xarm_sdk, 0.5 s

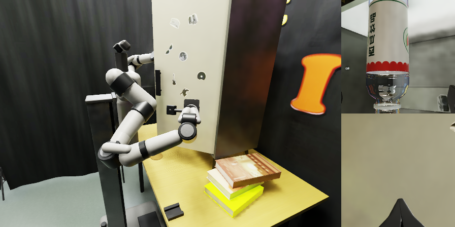R 273 -225 414, 53 81 -25, 13 21 97, 0. L 349 8 495, 65 -42 -63, 54 84 0, 89. Camera -110 -893 672, 35 87 -34, 93 -37 0
right.set_servo_cartesian([273.1, -225.1, 413.5, 104.4, 0.6, 147.2])
right.set_gripper_position(0)
left.set_servo_cartesian([348.9, 7.5, 495.3, 179.8, 51.2, 146.9])
left.set_gripper_position(844)

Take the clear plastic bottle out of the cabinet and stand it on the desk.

right.set_servo_cartesian([265.5, -195.4, 362.4, 96.3, -8.6, 147.9])
left.set_servo_cartesian([351.7, -3.1, 488.2, 179.3, 50.5, 145.2])
